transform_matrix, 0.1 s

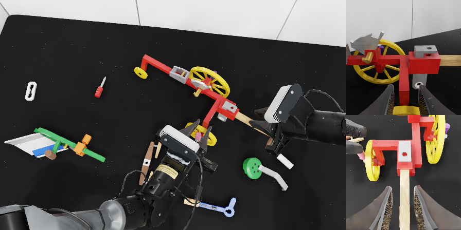R 364 -169 149, 32 63 -70, 89 -45 0, 21. L 341 -51 119, 86 -45 -25, -46 -89 -1, 24. Camera 103 -8 800, 36 3 -93, 9 -100 0
right matrix: 0.320 0.891 0.321 0.364 0.627 -0.453 0.633 -0.169 0.710 -0.001 -0.704 0.149; gripper: 0.021
left matrix: 0.218 -0.464 0.858 0.341 -0.121 -0.886 -0.448 -0.051 0.968 -0.006 -0.250 0.119; gripper: 0.024

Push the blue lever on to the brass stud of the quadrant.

right matrix: 0.316 0.894 0.317 0.355 0.657 -0.447 0.607 -0.166 0.684 0.016 -0.729 0.151
left matrix: 0.219 -0.453 0.864 0.351 -0.109 -0.892 -0.439 -0.045 0.970 0.002 -0.244 0.125
